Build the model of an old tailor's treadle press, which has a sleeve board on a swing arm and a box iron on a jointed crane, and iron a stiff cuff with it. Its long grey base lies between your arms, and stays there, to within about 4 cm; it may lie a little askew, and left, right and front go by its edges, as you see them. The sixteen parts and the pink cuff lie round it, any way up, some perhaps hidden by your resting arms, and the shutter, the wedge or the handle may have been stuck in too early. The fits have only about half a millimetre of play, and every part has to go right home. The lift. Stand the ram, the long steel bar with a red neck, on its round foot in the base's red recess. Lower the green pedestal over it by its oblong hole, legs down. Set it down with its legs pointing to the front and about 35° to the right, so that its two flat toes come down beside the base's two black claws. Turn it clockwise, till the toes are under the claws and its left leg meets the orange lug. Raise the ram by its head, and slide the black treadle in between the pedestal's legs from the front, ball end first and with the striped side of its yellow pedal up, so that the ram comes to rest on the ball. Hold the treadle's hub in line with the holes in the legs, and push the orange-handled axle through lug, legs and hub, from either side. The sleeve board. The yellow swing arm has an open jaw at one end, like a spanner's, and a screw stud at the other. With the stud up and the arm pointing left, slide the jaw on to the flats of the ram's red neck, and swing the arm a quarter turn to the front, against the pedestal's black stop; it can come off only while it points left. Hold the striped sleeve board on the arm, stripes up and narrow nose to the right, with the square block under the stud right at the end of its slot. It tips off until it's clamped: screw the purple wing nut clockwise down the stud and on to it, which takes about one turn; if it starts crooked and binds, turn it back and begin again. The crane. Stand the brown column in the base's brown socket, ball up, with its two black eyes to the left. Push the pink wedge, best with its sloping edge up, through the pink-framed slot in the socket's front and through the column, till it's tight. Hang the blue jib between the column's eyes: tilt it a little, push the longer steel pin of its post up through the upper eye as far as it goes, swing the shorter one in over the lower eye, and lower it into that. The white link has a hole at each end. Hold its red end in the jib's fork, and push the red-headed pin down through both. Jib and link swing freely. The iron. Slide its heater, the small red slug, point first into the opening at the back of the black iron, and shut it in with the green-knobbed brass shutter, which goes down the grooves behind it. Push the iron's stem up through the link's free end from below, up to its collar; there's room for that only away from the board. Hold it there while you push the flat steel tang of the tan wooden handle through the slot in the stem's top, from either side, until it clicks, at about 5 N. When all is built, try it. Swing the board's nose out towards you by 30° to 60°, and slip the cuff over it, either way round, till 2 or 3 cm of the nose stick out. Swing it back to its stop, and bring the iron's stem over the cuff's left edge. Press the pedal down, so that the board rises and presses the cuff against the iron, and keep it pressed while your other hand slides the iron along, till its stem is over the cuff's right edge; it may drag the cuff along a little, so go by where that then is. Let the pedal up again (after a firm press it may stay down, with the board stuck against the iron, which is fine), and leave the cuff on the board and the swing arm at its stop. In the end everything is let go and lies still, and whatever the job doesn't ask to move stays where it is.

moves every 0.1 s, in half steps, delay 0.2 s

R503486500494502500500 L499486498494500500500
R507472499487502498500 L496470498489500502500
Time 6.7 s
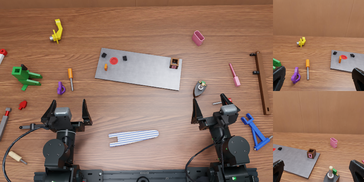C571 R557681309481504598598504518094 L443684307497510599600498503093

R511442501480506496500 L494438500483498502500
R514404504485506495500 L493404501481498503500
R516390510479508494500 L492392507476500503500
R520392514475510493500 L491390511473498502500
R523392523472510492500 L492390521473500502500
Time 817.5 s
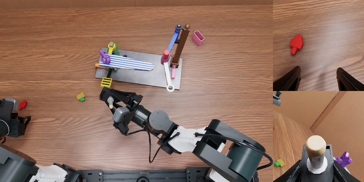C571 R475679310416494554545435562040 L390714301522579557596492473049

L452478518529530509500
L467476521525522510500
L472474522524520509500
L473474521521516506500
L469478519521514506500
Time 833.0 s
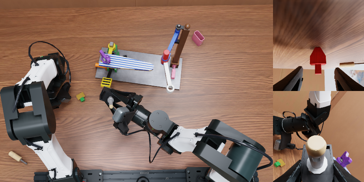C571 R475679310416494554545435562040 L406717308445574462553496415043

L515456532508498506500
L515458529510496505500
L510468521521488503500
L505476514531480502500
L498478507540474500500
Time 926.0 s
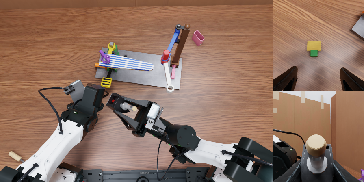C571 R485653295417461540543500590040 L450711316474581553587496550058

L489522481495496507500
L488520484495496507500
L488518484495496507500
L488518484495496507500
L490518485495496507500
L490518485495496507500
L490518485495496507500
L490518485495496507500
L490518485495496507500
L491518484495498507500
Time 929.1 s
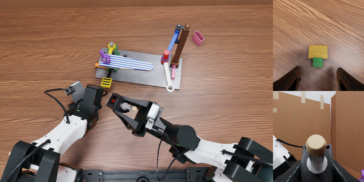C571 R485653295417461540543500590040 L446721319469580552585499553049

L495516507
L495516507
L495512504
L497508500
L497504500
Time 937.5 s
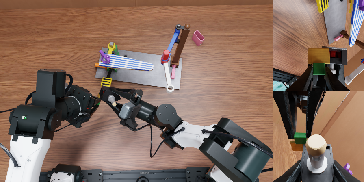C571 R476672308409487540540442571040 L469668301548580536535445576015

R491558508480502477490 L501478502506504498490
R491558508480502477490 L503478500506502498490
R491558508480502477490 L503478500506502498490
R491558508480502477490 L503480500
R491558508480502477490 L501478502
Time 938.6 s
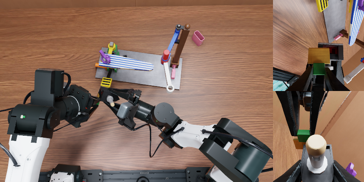C571 R474674308409490539538443573040 L469668301548580536535445576015

R500542506487502485490 L501480502
R500542506487502485490 L501480502
R500542506487502485490 L501480502
R500542506487502485490 L500480500
R500542506487502485490 L501480502
R501538504488502486490 L501480502
R501530504491502489490 L498480501
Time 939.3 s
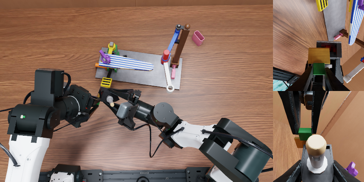C571 R474676308408493539536443574040 L470668301549580535535445576015

R503520503493502492490 L498480501
R503518503495502494490 L498480501
R503518503495502494490 L498480501
R503516503495502494490 L498480501
R503516503495502494490 L498482501
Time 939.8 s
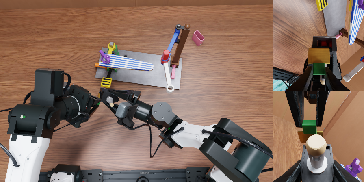C571 R474677308408496539535444575040 L470667301549579535535445575015

R503516503495502494490 L498480501
R503516503495502494490 L498482501
R503516503495502494490 L498482501
R503510503 L498484501
R504504502 L498484501
R504502502 L498488501
R504502502 L498490501
R504502502 L498490501
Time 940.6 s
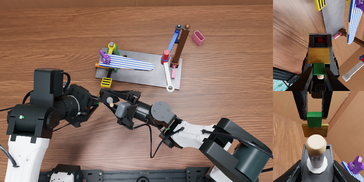C571 R474679309408499540534444576040 L470666301549579536535444575015

R504502502 L500490500
R504502502 L500492500
R504502502 L500492500
R504502502 L499492498
L499492498
L506496498501498502490
L511500498500498503490
L514502498498496504490
L510504499498494504490
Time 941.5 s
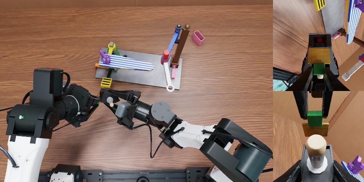C571 R474679309408498540534444576040 L470666301550579536536444575015

L508504503500492503490
L508506503501492504490
L511508501500494503490
L506510498500494503490
L500512500500494503490
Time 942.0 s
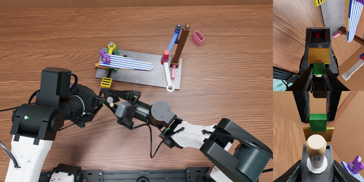C571 R474679309408498540534444576040 L473666301549579536536444575015

L497514497498496504490
L497514497498496504490
L497514497
L497514497
L497514497
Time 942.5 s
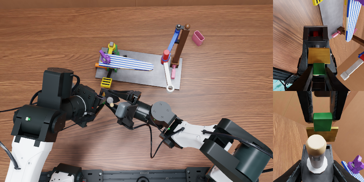C571 R474679309408499540534444576040 L474666301549579537535443575015

L497514497
L497514497
L499512498
L499506498
L499504498
hold
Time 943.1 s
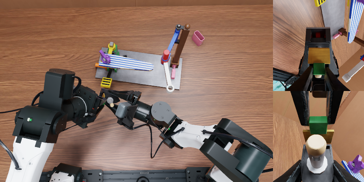C571 R474679309408499540534445576040 L474667301548580537535444576015

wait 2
L500508503
L500510506
L500508506
L498506504
L498504504
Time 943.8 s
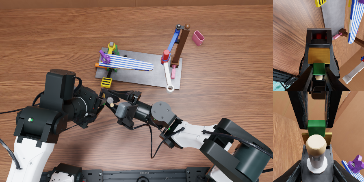C571 R474679309408499540534445576040 L474668301548580537534444576015

L497504503
L497504503
L497504503
L498504504
L498502504
L498502504
L497504503
L497504503
L497502503
L498502504
L498502504
L497502503
L497502503
L498502504
L498502504
L497502503
L497502503
L497502503
L498502504
L497502503
L497502503
L498502504
L497506505
L497510508
L495512510
L495512510
L495510510
L497508508
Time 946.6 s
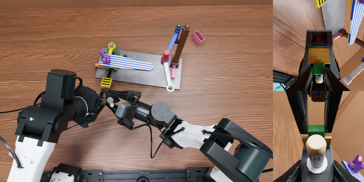C571 R474679309408499540534445576040 L474669302548580537535444575015

L495508507
L497508505
L497508505
L498506504
L498506504
L498506504
L498506504
L498506504
L497506503
hold
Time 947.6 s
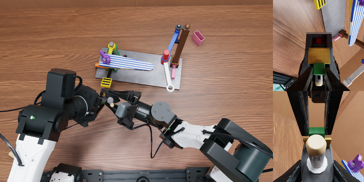C571 R474680309409499540534445576040 L473670303547580537535444575015

hold
hold
hold
L500504503497500500490
L500508506
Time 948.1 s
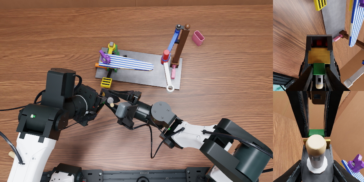C571 R474680309409499540534445576040 L473670303547580537535444575015

L499510508
L498512507
L497512508
L498508507
L498510507
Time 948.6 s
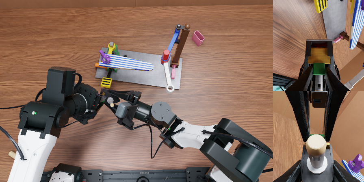C571 R474680309408499540534445576040 L472672305547580537535445576015

L498510507
L498508504
L500506503
L500506500
L500506500
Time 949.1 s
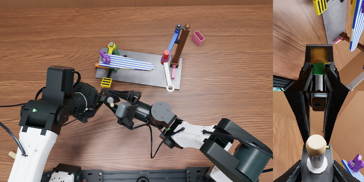C571 R474680309409499541534445576040 L472673306548580537535445576015

L498506501
L498504501
L498504501
L498504501
L498504501
L500504500
L498504501
L498504501
L500504500
L500500500
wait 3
L500500500500500500536
L500500500500500500536
L500500500500500500525
hold
L495486494
L489476488
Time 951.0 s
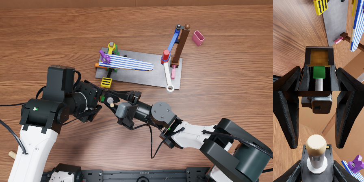C571 R474679308408499540534445576040 L472674306548580536535445576050

L481462485
L481442487509502498500
L471440485513504497500
L462450480513504497500
L448472477514504501500
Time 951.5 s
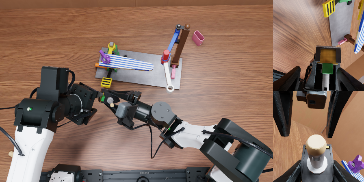C571 R474679308408499540534445576040 L467672302545583532534450580050

L443486478514506504500
L453494480512508505500
R507496496496502501490 L452508478506510510500
R515490492494502502490 L445520474502508514500
R523486490491502502490 L438530472499506517500
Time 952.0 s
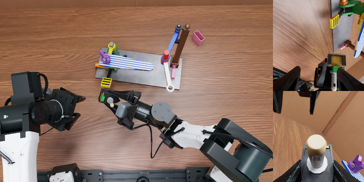C571 R474679308408499540534445576040 L454672298542584534533451581050

R532490488490504501490 L432536471494506521500
R535500485487506498490 L430538471490506525500
R538502488486508499490 L427540471486504526500
R543500489483512499490 L424542468481504524500
R549500489477514499490 L424542465477506523500
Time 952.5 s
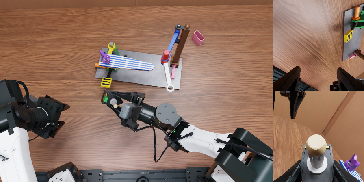C571 R479675305409500541535449578040 L440679293532590530536460584050

R553498488476516500490 L423542464474506522500
R555494489476518500490 L423540464472508519500
R555498489476518500490 L425540462471510515500
R555500489476520500490 L423538464470510511500
R552502489476520500490 L422534465471512507500
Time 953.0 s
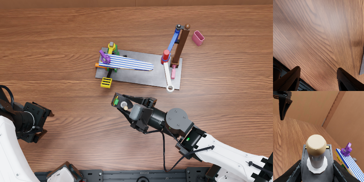C571 R488672302412508547540459582040 L424688288523596513539479590050

R552506489476520500490 L419528468471514504500
R550504491477520501490 L417524472476514503500
R549508489477520501490 L415524473480514499500
R546508489477522501490 L415524473482514495500
R546508489477522501490 L417524472482516492500
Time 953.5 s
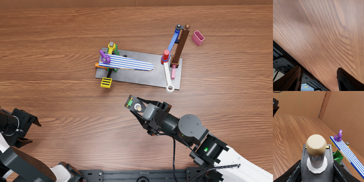C571 R498670299418516555549470582040 L411697282527596494542494591050

R546504492476524503490 L418524473485516489500
R547496493476524503490 L418524473488514489500
R544488493478524506490 L418524473491514489500
R546472495480528507490 L418524473492512491500
R549468492478532508490 L418526473495512491500
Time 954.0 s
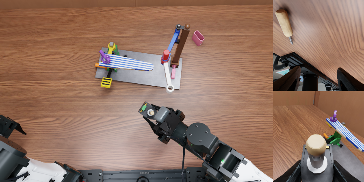C571 R509674294428531562559483579040 L394706276539590480546500589050

R540470497484530509490 L435518480498510494500
R547474499482534510490 L444514482497508497500
R556480497480540507490 L447512485498506501500
R560486495477546507490 L448510487
R560484498478550508490 L457508487
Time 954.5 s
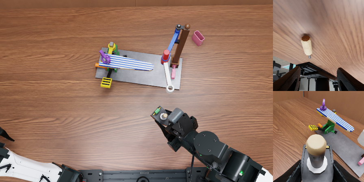C571 R518672290437539567570493571040 L383712272544587477549498587050

R559486504481554511490 L469502492
R559490507484558512490 L480496496
R557496511485560510490 L486494499
R554502514488562508490 L487494501
R550508517491562508490 L487494501
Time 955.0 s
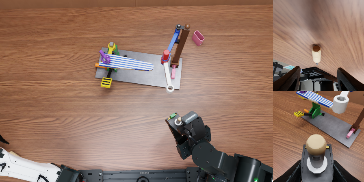C571 R530675286458554573587502549040 L379714270544587476550498587050

R546510519495562510490 L487494501
R544516523499562508490 L487492501
R540520524501562507490 L487494501
R538528531507560505490 L490494501
R537536534510560502490 L492496499
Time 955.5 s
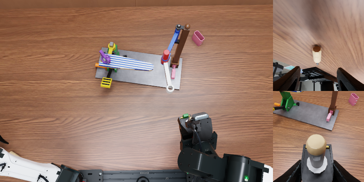C571 R539682287485562577599504516040 L378714270543587476550499586050

R541550541513558497490 L493496498
R546566547513558491490 L494496500
R548570551515554487490 L494496500
R550570552518550484490 L494496500
R546550540517536483490 L494496500
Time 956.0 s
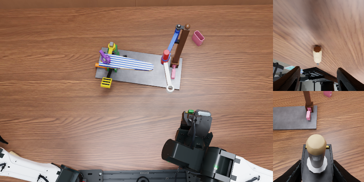C571 R543693294511561578598507481040 L378714270543587476550499586050

R550548539517530480490 L494496500
R546550547518530481490 L494496500
R547544533513524475490 L497498500
R549544526509518471490
R542538527510516475490
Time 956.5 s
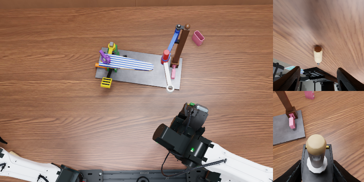C571 R546703303527556578592510462040 L377713270542587476550499586050

R543536521508514472490
R542536511502510472490
R538534507502506475490
R535532504502506475490
R538530498499504474490
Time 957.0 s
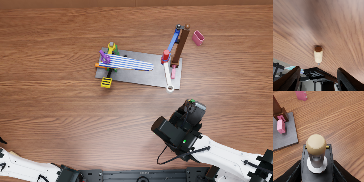C571 R548711309534551579588511455040 L377713270542587476551499586050

R536524495500504476490
R534522494499504477490
R533524492499504477490
R533524492500504479490
R535522491500504479490
